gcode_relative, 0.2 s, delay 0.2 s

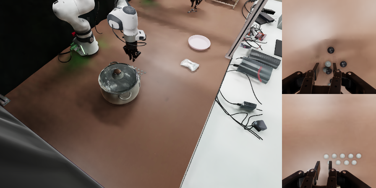R 390 -487 79, 0 0 -100, 100 -4 0, 23. L 489 528 32, 0 0 -100, 95 -33 0, 36. Camera 857 -1143 855, -28 47 -84, 85 52 0

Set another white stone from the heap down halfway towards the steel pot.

T1 G91 G1 X0.0 Y0.0 Z0.0 A0.0 B0.0 C0.0 S22.5
T2 G91 G1 X0.7 Y0.0 Z-4.7 A-0.1 B-0.1 C-0.8 S35.4
